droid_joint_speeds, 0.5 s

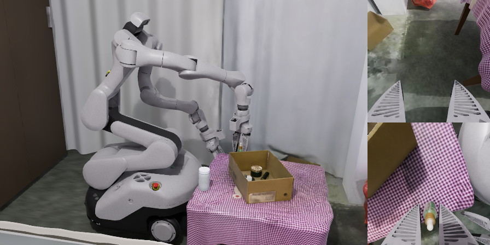R joints 31 15 -124 -28 -117 58 -46, 544 3 44, 0 -2 -100, -91 43 -1, 43. L joints 67 1 1 -102 1 55 0, 433 230 -143, 50 1 -86, -2 -100 -2, 119. Base. Camera 679 -1846 878, -22 91 -34, 97 23 0

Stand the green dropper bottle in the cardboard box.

[0.07, 0.07, -0.29, 0.06, 0.31, -0.08, -0.05, 0.83, 0.00, 0.00, 0.00, 0.00, 0.00, 0.00, 0.00, 0.01, 0.000, 0.000, 0.000]
